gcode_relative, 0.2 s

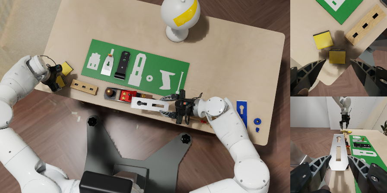R 390 -113 166, -5 86 -51, 100 6 1, 50. L 432 416 48, 6 -7 -100, -78 -63 -1, 68. Camera 163 -93 1413, 20 5 -98, 20 -98 -1

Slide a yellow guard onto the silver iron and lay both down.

T1 G91 G1 X0.0 Y0.0 Z0.0 A0.0 B0.0 C0.0 S38.2
T2 G91 G1 X-0.8 Y3.3 Z-0.1 A0.0 B-0.2 C-0.9 S69.6
